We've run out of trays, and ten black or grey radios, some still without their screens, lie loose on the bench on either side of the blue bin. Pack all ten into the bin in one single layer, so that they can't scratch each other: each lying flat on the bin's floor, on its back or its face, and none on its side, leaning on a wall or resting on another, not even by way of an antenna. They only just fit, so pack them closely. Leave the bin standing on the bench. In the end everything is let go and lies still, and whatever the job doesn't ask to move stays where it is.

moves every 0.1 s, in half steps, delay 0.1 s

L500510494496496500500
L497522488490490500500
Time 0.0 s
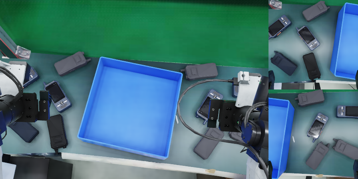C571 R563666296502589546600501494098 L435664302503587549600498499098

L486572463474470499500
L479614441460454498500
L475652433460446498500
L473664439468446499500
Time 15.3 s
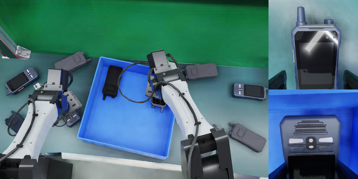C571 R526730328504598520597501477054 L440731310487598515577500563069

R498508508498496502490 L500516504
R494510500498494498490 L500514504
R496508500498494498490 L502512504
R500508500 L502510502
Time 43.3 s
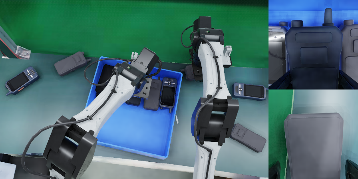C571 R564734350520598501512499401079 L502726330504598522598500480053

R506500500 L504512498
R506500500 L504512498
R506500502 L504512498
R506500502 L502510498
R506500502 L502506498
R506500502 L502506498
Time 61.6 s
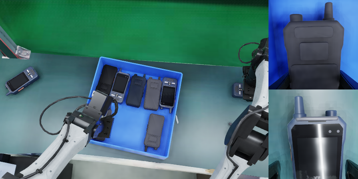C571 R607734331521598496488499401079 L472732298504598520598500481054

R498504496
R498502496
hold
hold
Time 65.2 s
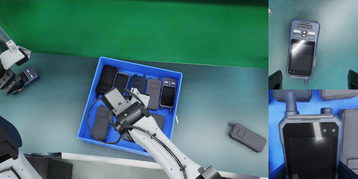C571 R501722295504599515598500478054 L397718335518598513569497428079

R501490512510498496490 L509520522504524504500
R501488512510498496490 L512512509502514502500
R500488510510498498490 L510512504498508500500
R498488510508498498490 L506512496
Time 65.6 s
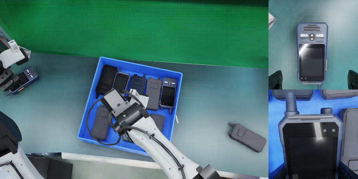C571 R501722295505599516598499478054 L397718338517598514564500423079

R498488508508498498490 L502512494
R496488510508500500490 L502512494
R496488508508500500490 L502512494
R496488508508500500490 L502512494
R496488508508500500490 L504512494
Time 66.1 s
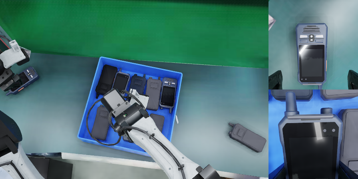C571 R502722295505599516598499479054 L397719338517598514564500423079

R496488508508500500490 L502508496
R496488508508500500490 L502504496
R498488508506500500490 L502504496
R500488506 L502504498
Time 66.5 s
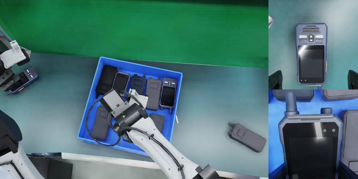C571 R501722296506598518598498479054 L397719338517598513564500423079

R498490506 L502504498
R498490506 L502504498
R498490504 L502504498
R498490504
R498490504
R498490504
R498490504
R496490504
R496490504
R494494496 L502510500
R492498490 L502518504
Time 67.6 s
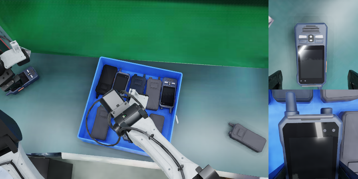C571 R501722296506598518598498479054 L397720337517598513564499423079

R487514479 L502546506
R489528470 L503568514502502498500
R495538476 L504566508
R499538486 L508550502
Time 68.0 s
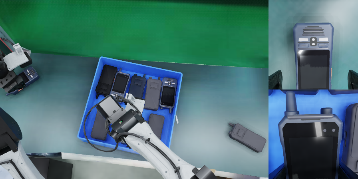C571 R499726292505598520598499481054 L397729338518598512564498423079

R504530494 L506526504
R506524494 L504512506
R516520493 L504506506
R524518491 L504506506
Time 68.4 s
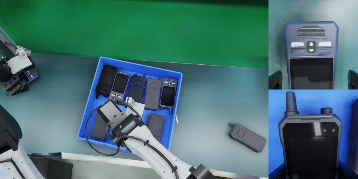C571 R499730292504598521598500480054 L397733338518598511563497423079

R543512488 L504504506
R558504489 L504502508
R564490493 L504502506
R562486493498500502490 L504502506
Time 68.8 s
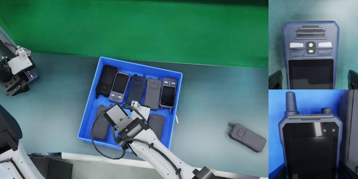C571 R506731290504598521598500479054 L397734338518598511563497423079

R548490492496498502490 L504500506
R534492492494498502490 L504500506
R510498494494498502490 L504500506
R494502496 L504500506
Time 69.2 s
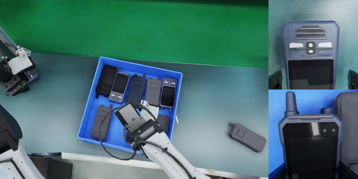C571 R510729290503598521598501480054 L397734338518598511563497423079

R486508499496502498490 L504500506
R482514503498502496490 L504498508
R484512503 L504498508
R490504504 L504498506
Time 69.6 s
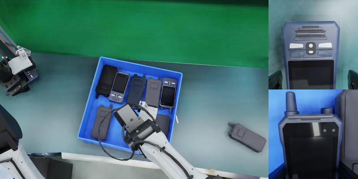C571 R509731289505598519598499481054 L397734338518598512563497423079

R492498508 L504498506
R492498508 L502498506
R492498508 L502498506
R492498508 L502498506
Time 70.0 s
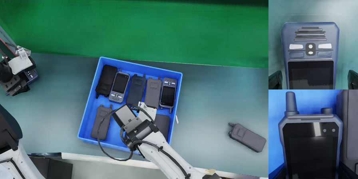C571 R509731289505598520598498480054 L398734338518598512563497423079

R494498508 L502498506
R494498508 L502498506
R492498508 L502498504
R492498508
R492498508
R492498508
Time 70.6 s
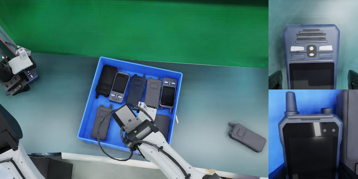C571 R509731289505598520598498480054 L398734338519597512563498422079

R492498508
R496498506
hold
hold
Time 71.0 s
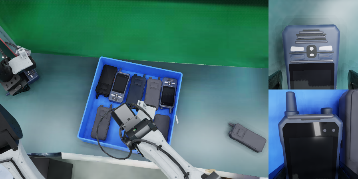C571 R508731290505598520598499480054 L398734338519597512563498422079

hold
hold
R500504500 L500498502500500502460
R500508500 L500498502500500502460
R502516498 L500498500500500502479
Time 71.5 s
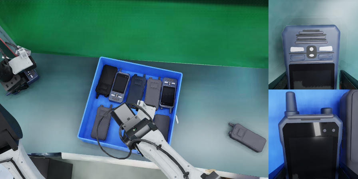C571 R508731290505598520598499479054 L398734339519597513563498422053

R502522498 L500498498498500500485
R502522498 L500486498498500500485
R508522492 L500474500500500500485
R509520488496500498514 L502420500
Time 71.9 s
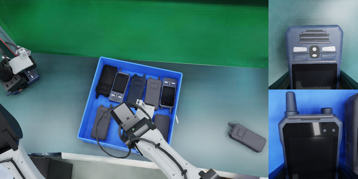C571 R507732291504598521598500479055 L399733337520597510563495422053

R509516488496500498510 L504366504502498502490
R511506487496500498507 L528328505510490508490
R511494485 L556322499514484509490
R513444487 L609356469508472506490
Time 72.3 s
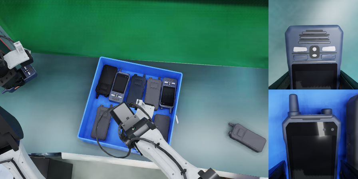C571 R507732291505598521598500479064 L404717335521597507563491423054

R512392493500498500500 L636376460514462509490
R534362504506484506500 L656412443510454508490
R562360507508472508500 L657444433506448504490
R616410501504450506509 L653468431502444502490
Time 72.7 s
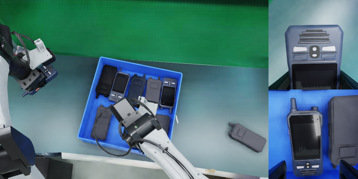C571 R515711290505598520599498484066 L435705326517598514574497432054

R644454497502430506509 L649474431500440502490
R665490482496414502511 L647472433502438504490
R665512470492400498507 L645472437506438504490
R657518469492390500500 L641496439508436504490
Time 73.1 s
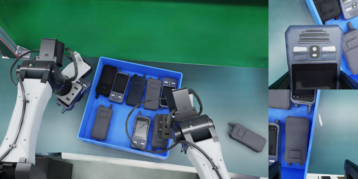C571 R546705291501598521600497509079 L465705314513598514584497446054

R653516471494384504500 L639522442508434504490
R661514473498382508500 L624552444506434504490
R673512482503382512500 L610568453506436504490
R684530492513384511500 L565554473506444504490
